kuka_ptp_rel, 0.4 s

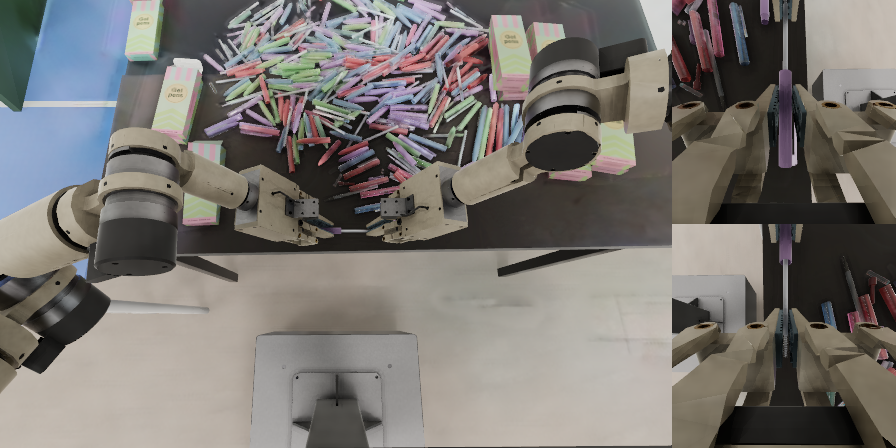R joints 20 86 145 79 -82 30 -19, 451 -69 57, 0 42 -91, 100 -1 0, 4. L joints 5 99 -25 -88 -56 84 9, 452 20 56, 0 -50 -86, -100 0 0, 10. Base. Head 0 74. Camera 305 0 592, 28 0 -96, -1 -100 0

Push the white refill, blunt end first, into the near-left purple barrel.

R: PTP_REL {A1 -0.52, A2 2.46, A3 0.51, A4 -2.22, A5 0.58, A6 0.64, A7 0.35}
R: GRIP(0.0)
L: GRIP(0.0)
